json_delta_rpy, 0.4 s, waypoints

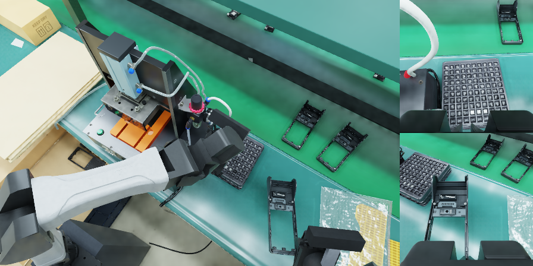R 335 -292 107, 67 33 -66, 42 -91 -2, 3. L 420 -19 121, 67 -5 -74, -10 -100 -1, 12. Camera 202 -94 745, 37 22 -90, 51 -86 0

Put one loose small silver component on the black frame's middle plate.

{"right": {"position": {"x": -31.5, "y": 8.8, "z": 11.0}, "rotation": {"roll": 2.0, "pitch": -2.6, "yaw": 10.2}, "grip": 0.00}, "left": {"position": {"x": 20.0, "y": -34.0, "z": -45.0}, "rotation": {"roll": -0.2, "pitch": -1.2, "yaw": 4.1}}}
